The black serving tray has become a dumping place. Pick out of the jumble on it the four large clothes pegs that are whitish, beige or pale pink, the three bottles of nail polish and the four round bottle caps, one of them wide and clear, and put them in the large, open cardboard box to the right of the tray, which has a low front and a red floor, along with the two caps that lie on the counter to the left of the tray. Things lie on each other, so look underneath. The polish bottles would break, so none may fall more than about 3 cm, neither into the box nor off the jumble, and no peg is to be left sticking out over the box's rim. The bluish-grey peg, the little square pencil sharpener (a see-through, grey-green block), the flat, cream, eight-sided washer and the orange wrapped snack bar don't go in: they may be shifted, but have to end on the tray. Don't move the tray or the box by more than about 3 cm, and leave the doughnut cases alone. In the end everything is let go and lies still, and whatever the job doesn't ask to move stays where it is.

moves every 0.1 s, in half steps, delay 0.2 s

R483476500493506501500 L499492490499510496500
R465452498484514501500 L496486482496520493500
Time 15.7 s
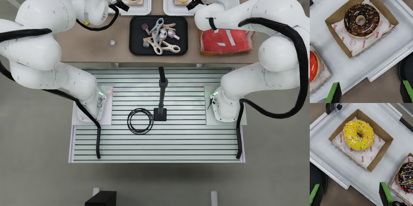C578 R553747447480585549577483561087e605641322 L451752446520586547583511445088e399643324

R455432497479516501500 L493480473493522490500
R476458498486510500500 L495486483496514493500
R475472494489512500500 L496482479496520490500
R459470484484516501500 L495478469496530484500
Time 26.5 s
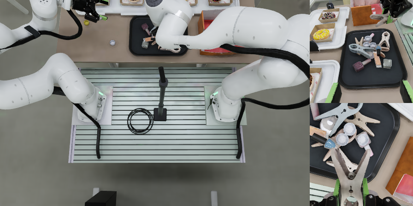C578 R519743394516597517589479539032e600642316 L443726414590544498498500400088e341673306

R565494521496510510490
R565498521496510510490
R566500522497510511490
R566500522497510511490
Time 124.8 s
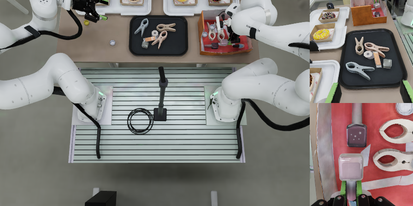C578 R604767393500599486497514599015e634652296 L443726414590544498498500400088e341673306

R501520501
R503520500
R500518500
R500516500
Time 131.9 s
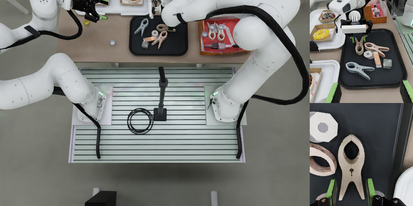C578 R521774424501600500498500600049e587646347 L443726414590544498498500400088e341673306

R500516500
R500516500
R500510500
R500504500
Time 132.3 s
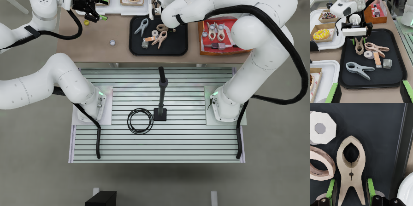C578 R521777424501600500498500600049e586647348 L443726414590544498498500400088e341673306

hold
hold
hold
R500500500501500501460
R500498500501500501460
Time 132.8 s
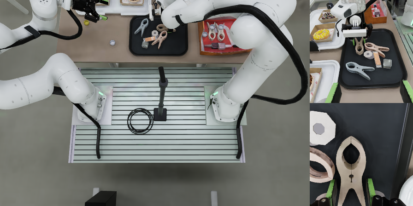C578 R521777424501600500498500600049e585647348 L443726414590544498498500400088e341673306

R501498499500500500460
R500498500500500500463
R500500500500500500467
R500500503500500500470
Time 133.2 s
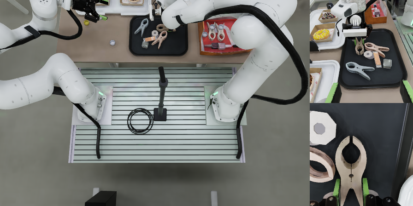C578 R521777424500600500498500600029e585647348 L443726414590544498498500400088e341673306

R500482503500500500471
R499464501500500500471
R501428499500500500471
R503406497
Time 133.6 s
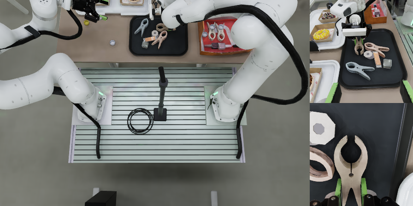C578 R521774424500600500498500600028e588646346 L443726414590544498498500400088e341673306

R520392495
R534394492
R541424491
R537450492
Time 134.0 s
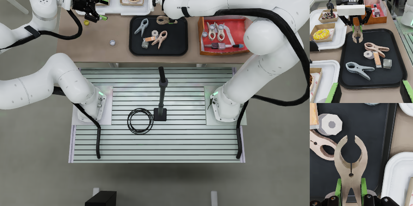C578 R524753424499600500498500600028e596643340 L443726414590544498498500400088e341673306

R520486497
R508498500
hold
hold
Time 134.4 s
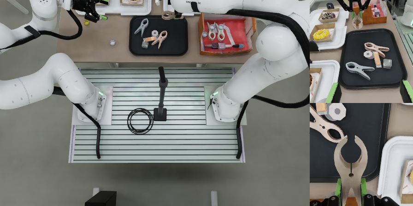C578 R528746423500600500498500600028e602642335 L443726414590544498498500400088e341673306

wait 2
R528492498501514496490
R557484495501528493490
R575478491504532493490
R571482490504532493490
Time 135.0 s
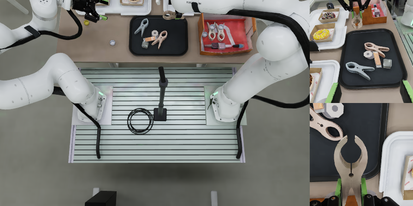C578 R534745422503600501508499600028e605641333 L443726414590544498498500400088e341673306

R569490488506532492490
R569492491506532492490
R571490490507532493490
R571494490507532493490
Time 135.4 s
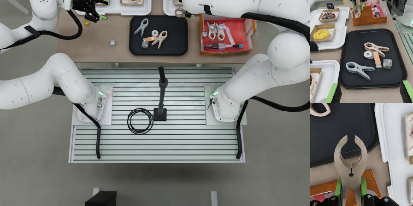C578 R548742421508600503532494595028e612641326 L443726414590544498498500400088e341673306

R569496491507532493490
R569500491507532493490
R571500490509532494490
R571500490509532494490
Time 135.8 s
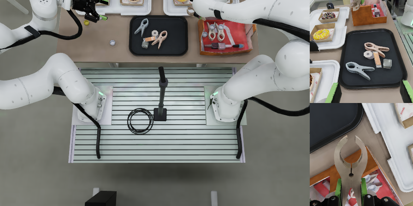C578 R563741419514599505554488583028e618642318 L443726414590544498498500400088e341673306

R571500490509532494490
R569498491509530494490
R569500491510530493490
R571500490511532494490
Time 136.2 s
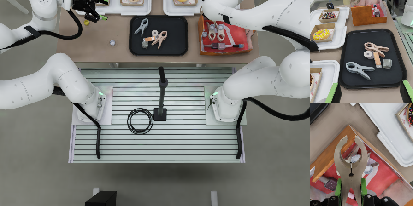C578 R578741418519598508571481567028e621644310 L443726414590544498498500400088e341673306

R571500490511532494490
R571498490511530494490
R569500491511530494490
R569500491511530494490
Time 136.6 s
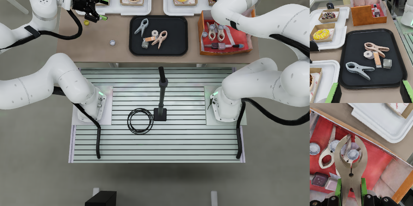C578 R593741416525596510584473547028e622647301 L443726414590544498498500400088e341673306

R569500491513530496490
R569500491514530497490e478514457
R569510491514530497490e475512463
R568518492513530496490
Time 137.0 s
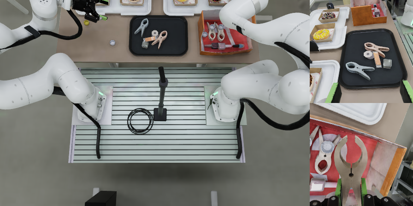C578 R607741414530595512592468523028e620649294 L443726414590544498498500400088e341673306

R551542495510522496490
R538556496509516497490
R533564496509514497490
R521564502504508499490
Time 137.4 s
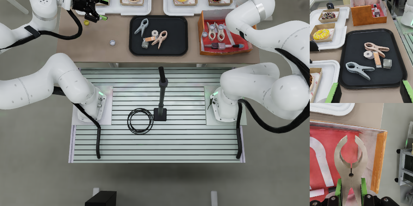C578 R619748412534593514593465504028e616649291 L443726414590544498498500400088e341673306

R508560503
R500554503
R503542503
R503522500
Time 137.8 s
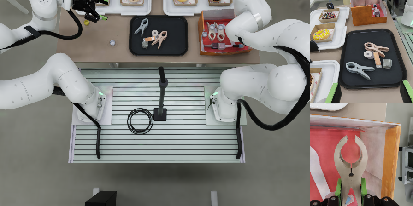C578 R621761412535593514593464501028e613647297 L443726414590544498498500400088e341673306

R503518500
R503518500
R501524501
R501520501
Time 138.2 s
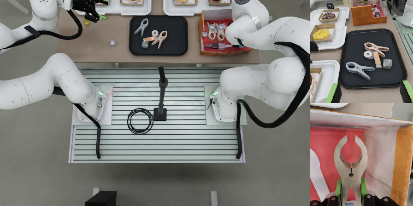C578 R621766412535592514593464501028e611645301 L443726414590544498498500400088e341673306

R501514501
R503514500
R501516501
R501516501
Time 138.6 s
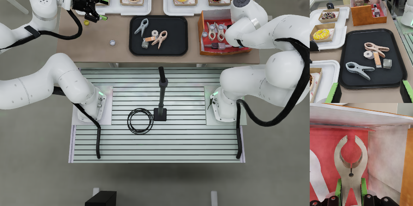C578 R621769412535593514593464501028e611644305 L443726414590544498498500400088e341673306

R501510501e508498509
Re510500502
hold
hold
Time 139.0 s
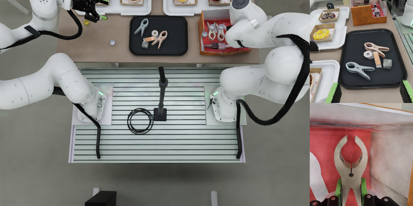C578 R621771413535593514593464501028e611643307 L443726414590544498498500400088e341673306

hold
R500498500500500500519
R499498499500500500519
R499498499500500500519
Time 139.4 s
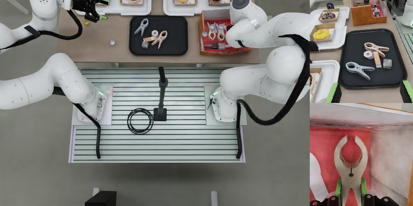C578 R622771413535592514593464501028e611643307 L443726414590544498498500400088e341673306

R499500499500500500513
R499500499500500500505
R500498500
R500450500
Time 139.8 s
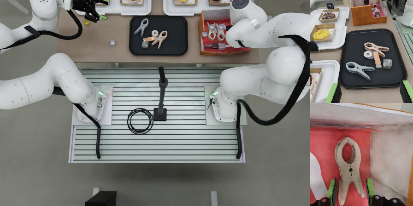C578 R622771412535592514593464501047e612644305 L443726414590544498498500400088e341673306

R500404500
R492376497501502501500
R483388494
R452418499499506504500
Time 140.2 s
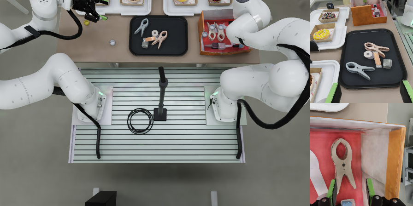C578 R621754413535592515593464499047e615647296 L443726414590544498498500400088e341673306

R425436501500512508500
R417472500500512508500
R428492501499510507500
R434504501499510507500
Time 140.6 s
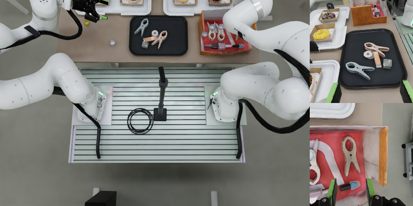C578 R608741412531594514595469493047e618650290 L443726414590544498498500400088e341673306

R431500503500510508500
R429498502501510507500
R432500502500510506500
R431500501499512507500
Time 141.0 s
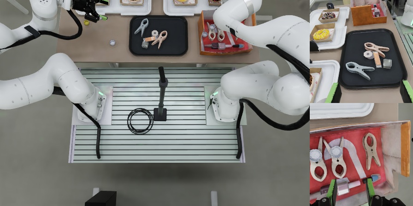C578 R593741412527596512596475486047e617648295 L443726414590544498498500400088e341673306

R429498502499512507500
R431498503499510507500
R429500502500510506500
R431500503499512507500
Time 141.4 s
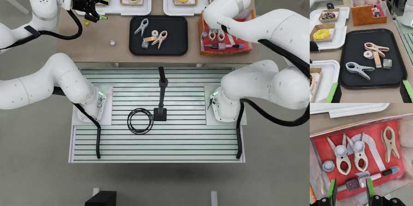C578 R578741412522597509596480479047e614645301 L443726414590544498498500400088e341673306

R429500502499512507500
R431500503499510507500
R431500503500510506500
R431500503501510507500
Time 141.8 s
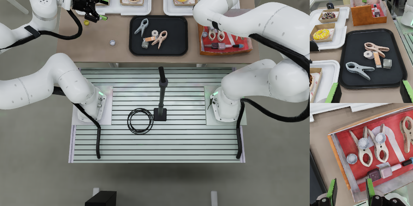C578 R563741412518598507595485471047e611643308 L443726414590544498498500400088e341673306

R431502503499512507500
R431502503499512507500
R429500505499510507500
R428504503500510506500
